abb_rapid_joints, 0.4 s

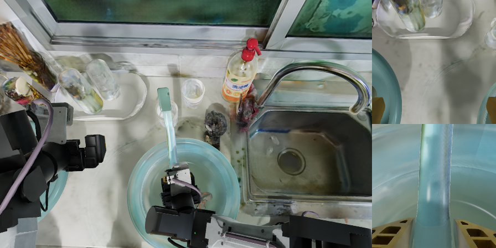R joints 63 93 38 -5 49 56, 254 -2 58, 82 -5 -58, -10 -99 -5, 35. L joints -2 84 86 -59 8 12, 364 196 253, 54 -15 -83, -27 -96 0, 93. Camera 140 3 768, 34 -11 -93, -31 -95 0
T_ROB_R: MoveAbsJ [62.8,93.4,38.3,-5.0,48.8,56.4], vmax, fine, tool0;
T_ROB_R: g_MoveTo 35.3;
T_ROB_L: MoveAbsJ [-1.7,83.9,85.7,-58.6,8.1,11.5], vmax, fine, tool0;
T_ROB_L: g_MoveTo 93.5;

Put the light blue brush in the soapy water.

T_ROB_R: MoveAbsJ [63.5,95.4,36.3,-4.1,52.7,57.5], vmax, fine, tool0;
T_ROB_R: g_MoveTo 56.1;
T_ROB_L: g_MoveTo 93.7;
